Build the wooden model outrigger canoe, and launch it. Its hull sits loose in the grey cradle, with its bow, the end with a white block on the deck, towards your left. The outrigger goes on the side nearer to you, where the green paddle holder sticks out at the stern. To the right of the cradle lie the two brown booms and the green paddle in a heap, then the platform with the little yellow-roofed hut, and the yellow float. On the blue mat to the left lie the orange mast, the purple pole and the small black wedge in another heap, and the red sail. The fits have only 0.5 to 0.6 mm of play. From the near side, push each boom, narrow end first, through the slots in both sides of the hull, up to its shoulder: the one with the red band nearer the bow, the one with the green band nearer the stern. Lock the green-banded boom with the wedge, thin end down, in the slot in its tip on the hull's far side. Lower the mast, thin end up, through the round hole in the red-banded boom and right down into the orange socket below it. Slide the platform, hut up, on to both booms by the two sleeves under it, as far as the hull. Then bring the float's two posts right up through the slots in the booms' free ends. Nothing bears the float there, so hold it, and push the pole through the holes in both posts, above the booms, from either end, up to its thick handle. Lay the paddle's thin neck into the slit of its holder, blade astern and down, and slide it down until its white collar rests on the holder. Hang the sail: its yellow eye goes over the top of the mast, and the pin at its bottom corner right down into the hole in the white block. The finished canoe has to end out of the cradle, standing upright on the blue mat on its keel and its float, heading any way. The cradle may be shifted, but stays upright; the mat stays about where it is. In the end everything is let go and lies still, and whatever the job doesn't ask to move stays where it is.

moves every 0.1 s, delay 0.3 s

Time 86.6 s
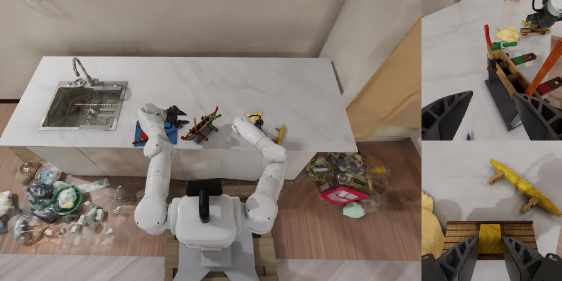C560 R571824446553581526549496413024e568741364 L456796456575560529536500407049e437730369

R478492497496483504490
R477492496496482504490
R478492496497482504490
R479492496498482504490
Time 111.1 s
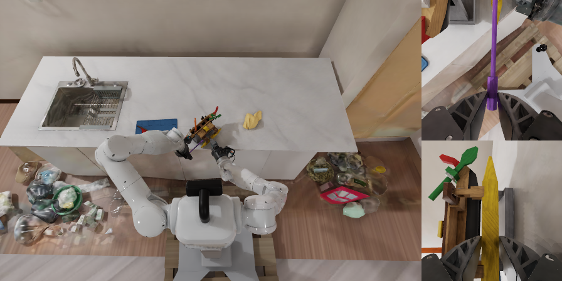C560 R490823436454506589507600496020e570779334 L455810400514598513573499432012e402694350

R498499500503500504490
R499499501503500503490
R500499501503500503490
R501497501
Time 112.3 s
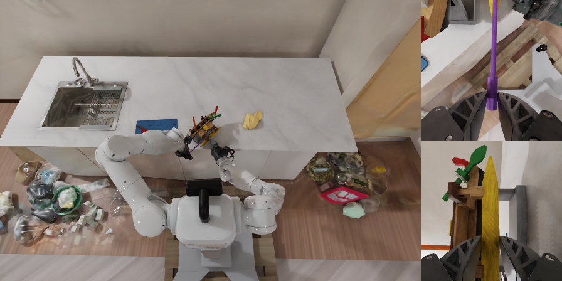C560 R489819437454498589500600503020e568780333 L455810400514598513573499432012e402694350

hold
R499498499
hold
hold
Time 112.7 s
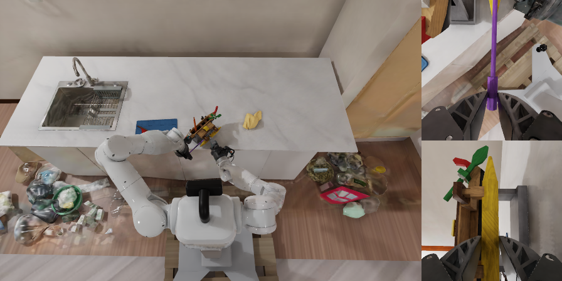C560 R489818437454498589499600503020e569780333 L455810400514598513573499432012e402694350

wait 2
R500499500499499500490
hold
R500499500498498500490
R500499500497498500490
R500496500
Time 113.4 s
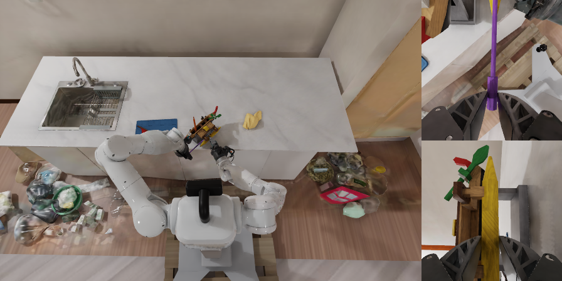C560 R489818436454498589500600502020e570780333 L455810400514598513573499432012e402694350

R500493500
R500492500
R500495501
R500497501
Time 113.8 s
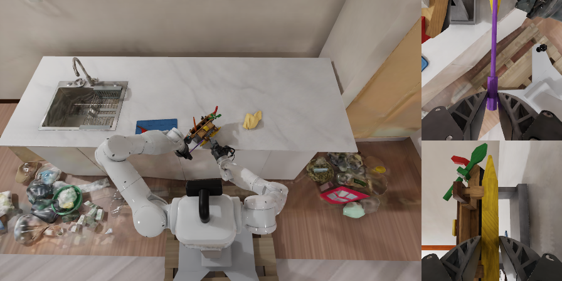C560 R489817436452501588500600499020e571779334 L455810400514598513573499432012e402694350

hold
hold
hold
hold
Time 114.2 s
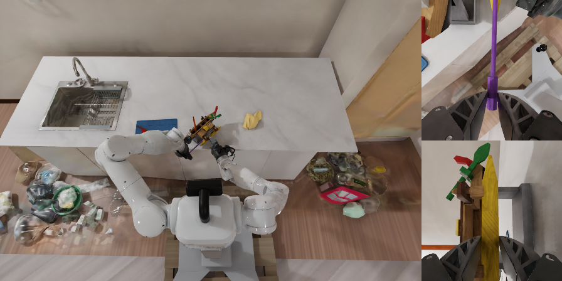C560 R489816436452501588500600499020e572778334 L455810400514598513573499432012e402694350

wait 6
R501499500500499498490
R501499499499499497490
R501498499499498497490
R501498499499498497490
hold
hold
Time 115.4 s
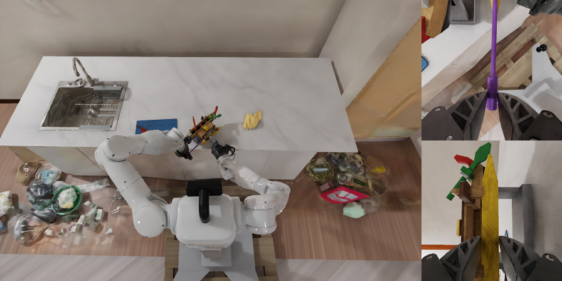C560 R489816436451503587503600498020e573777334 L455810400514598513573499432012e402694350

hold
hold
L502498501500499500490
L504497501
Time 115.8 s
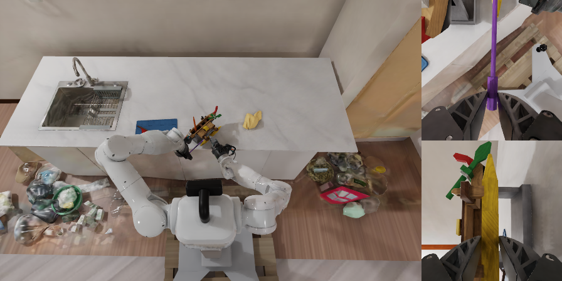C560 R489816436450505587504600497020e575776334 L455810400514598513573499432012e402694350

L505495502501498500490
L506495502
L507497504
L507499506
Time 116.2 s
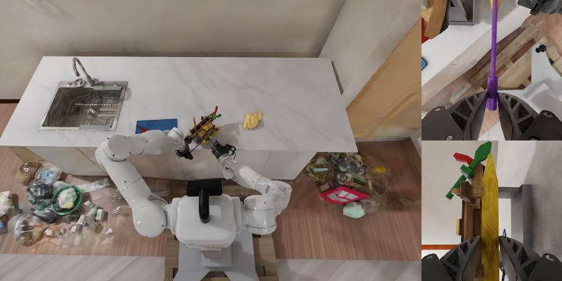C560 R489816436450505587505600497020e575776334 L456809400514598513574499433012e403694351

L506500506
L506501506
L506500507
L506500507
